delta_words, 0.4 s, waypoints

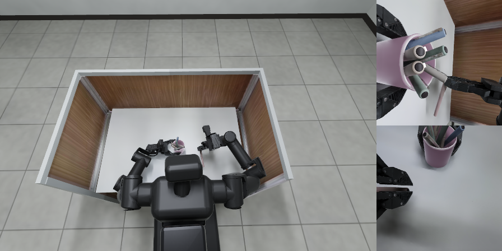R 99 1315 489, -34 93 12, 91 30 29, 13. L -55 1363 518, 93 31 18, 19 0 -98, 88. Camera 1400, 0 89 46, 100 0 0

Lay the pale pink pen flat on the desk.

R right 21 down 56 away 18 tipnear 12 cw 1 tipright 17 close 13 L close 8
